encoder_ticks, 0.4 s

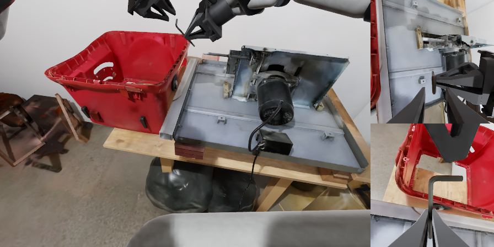R joints -81 33 -61 -83 45 19 -45, 606 43 435, 28 73 -62, 95 -11 30, 4. L joints -92 28 -57 -45 115 72 -12, 611 96 489, 33 -67 -66, -27 -74 62, 23. Torso joints 707. Base. Camera 62 63 629, 70 -1 -71, -2 -100 0
1125,2420,1359,1109,2557,2262,1538,4,1004,2369,1400,1540,3356,2863,1914,23,707,0,0,2048

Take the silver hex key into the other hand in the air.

1125,2420,1359,1109,2557,2262,1538,0,996,2325,1388,1568,3349,2856,1950,24,707,0,0,2048
